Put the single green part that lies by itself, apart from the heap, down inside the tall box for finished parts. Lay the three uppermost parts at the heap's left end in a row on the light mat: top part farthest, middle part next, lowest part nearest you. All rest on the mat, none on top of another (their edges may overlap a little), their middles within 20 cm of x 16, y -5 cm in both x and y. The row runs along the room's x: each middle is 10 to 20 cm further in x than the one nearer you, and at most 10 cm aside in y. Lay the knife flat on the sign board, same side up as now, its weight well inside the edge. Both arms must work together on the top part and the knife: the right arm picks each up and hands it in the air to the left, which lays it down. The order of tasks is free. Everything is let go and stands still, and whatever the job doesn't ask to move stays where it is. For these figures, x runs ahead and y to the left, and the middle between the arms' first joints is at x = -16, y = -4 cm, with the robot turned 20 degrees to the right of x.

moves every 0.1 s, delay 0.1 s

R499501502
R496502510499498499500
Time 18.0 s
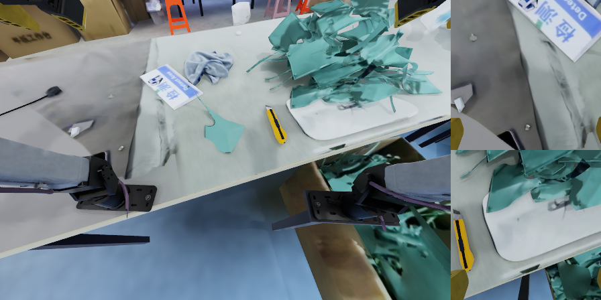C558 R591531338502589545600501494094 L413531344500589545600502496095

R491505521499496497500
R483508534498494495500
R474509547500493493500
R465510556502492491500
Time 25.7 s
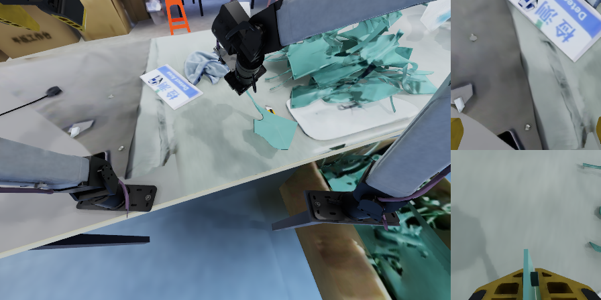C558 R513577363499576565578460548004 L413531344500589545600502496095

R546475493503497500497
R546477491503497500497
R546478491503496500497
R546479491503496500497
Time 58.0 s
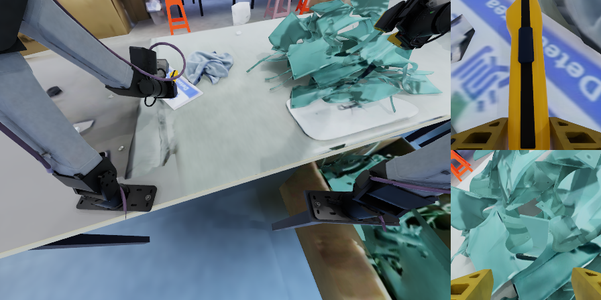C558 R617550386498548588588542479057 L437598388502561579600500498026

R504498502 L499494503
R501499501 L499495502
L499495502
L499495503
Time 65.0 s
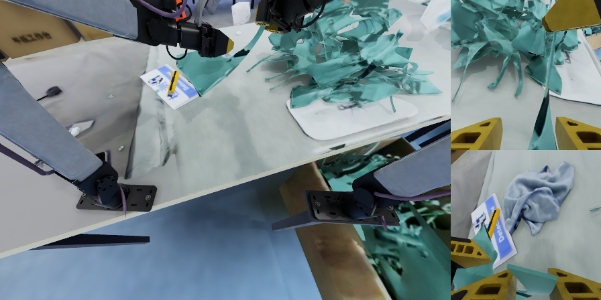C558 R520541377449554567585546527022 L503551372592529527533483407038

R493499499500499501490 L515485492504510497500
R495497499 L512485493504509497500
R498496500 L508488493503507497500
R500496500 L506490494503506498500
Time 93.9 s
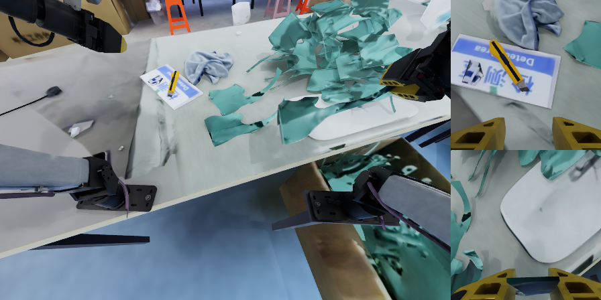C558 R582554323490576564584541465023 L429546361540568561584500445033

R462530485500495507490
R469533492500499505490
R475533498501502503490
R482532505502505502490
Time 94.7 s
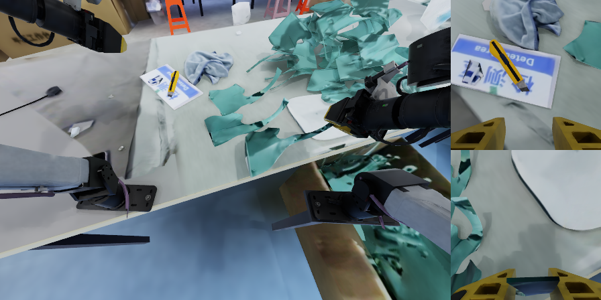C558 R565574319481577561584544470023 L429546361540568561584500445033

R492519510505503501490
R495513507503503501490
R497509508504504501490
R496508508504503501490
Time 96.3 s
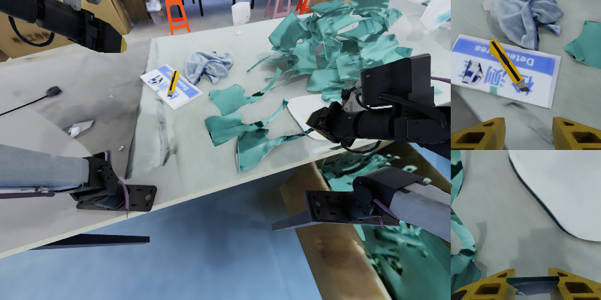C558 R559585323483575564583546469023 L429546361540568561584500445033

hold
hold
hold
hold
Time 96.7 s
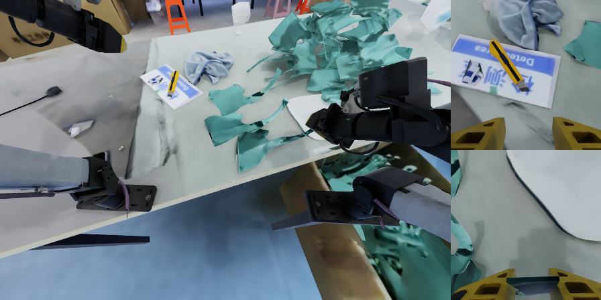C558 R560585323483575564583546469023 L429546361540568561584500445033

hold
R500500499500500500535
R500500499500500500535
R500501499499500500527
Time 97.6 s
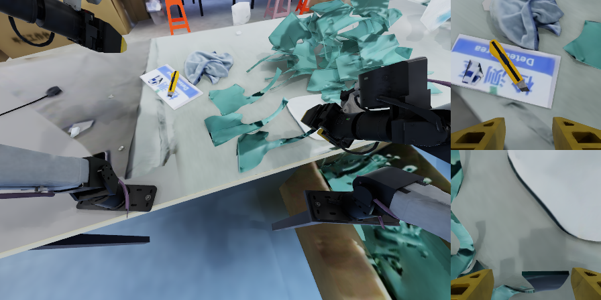C558 R560585322483575564583546469056 L429546361540568561584500445033

R517447482
R521440493
R524448503494497498500
R519455507492493498500
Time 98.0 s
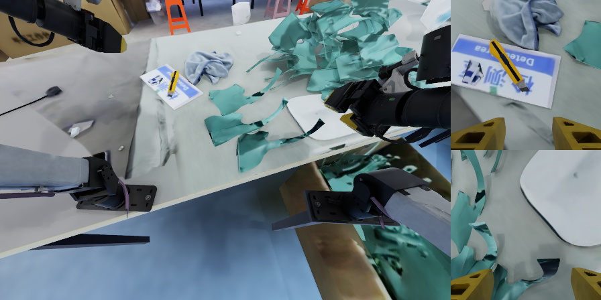C558 R568564322488571570580549465056 L429546361540568561584500445033

R515454509494490499500
R512449511496489500500
R503465505498489501500
R496484499498490501500
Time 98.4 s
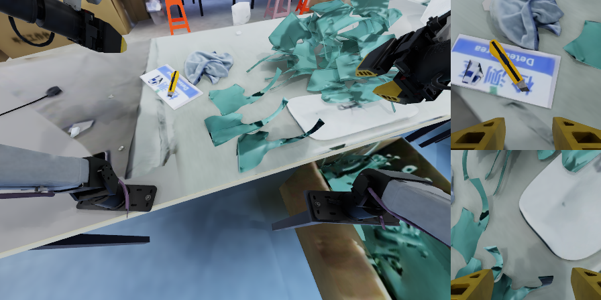C558 R577547328489573567581546464056 L429546361540568561584500445033

R490502493496491502500
R491502492497494502500
R494500495499495501500
R495499496499496501500
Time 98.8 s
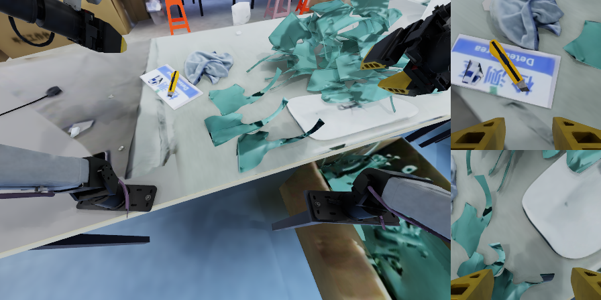C558 R575548327484575564583546467056 L429546361540568561584500445033

R496498498500497501500
R497497499
R499497500
R500497501
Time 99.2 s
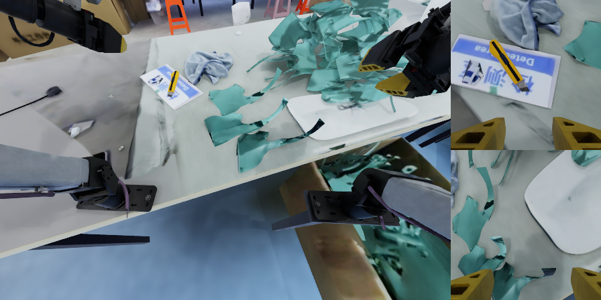C558 R574548326482576563583546469056 L429546361540568561584500445033

R501498501
R501498501
hold
hold
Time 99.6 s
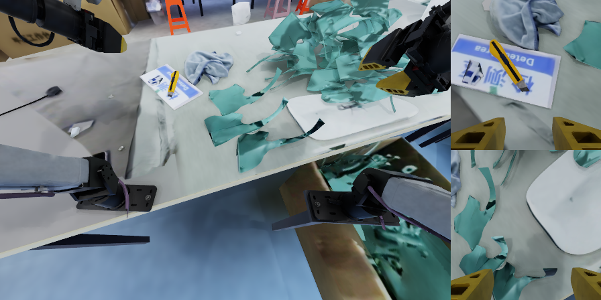C558 R574548326481575563583546469056 L429546361540568561584500445033

hold
hold
hold
hold
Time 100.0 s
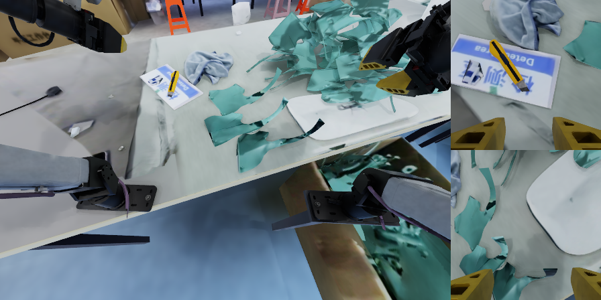C558 R574548326481575563583546469056 L429546361540568561584500445033

hold
hold
hold
hold
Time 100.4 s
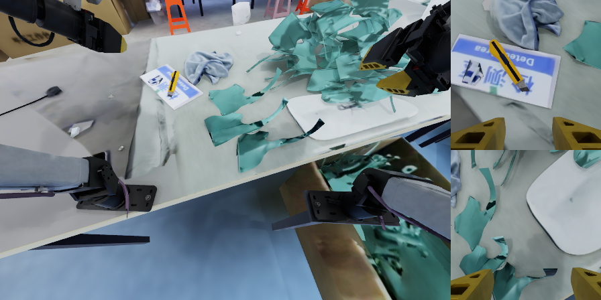C558 R574548326481575563583546469056 L429546361540568561584500445033

hold
hold
hold
hold
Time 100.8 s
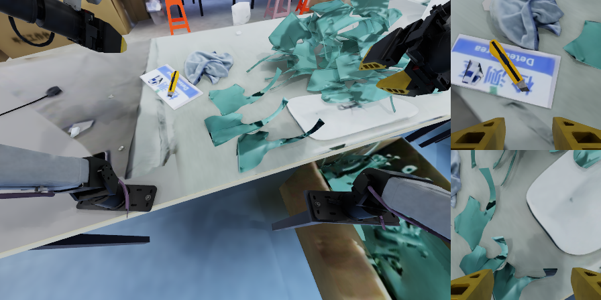C558 R574548326481575563583546469056 L429546361540568561584500445033

done
